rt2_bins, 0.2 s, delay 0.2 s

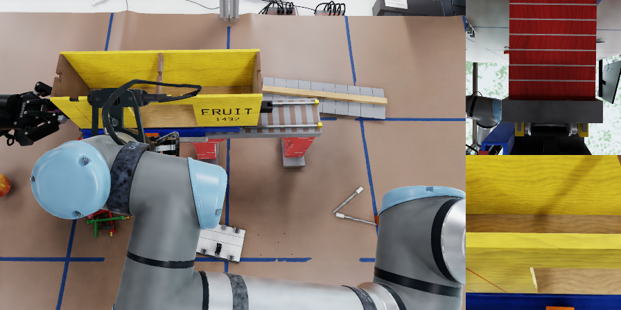R 423 145 247, 50 1 -87, 2 -100 0, 32. L 503 316 233, 2 -100 0, 100 2 0, 21. Camera 188 -17 806, 35 -1 -94, -1 -100 1

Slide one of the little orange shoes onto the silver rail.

0 128 128 128 128 128 128 164 128 128 128 128 128 128 255
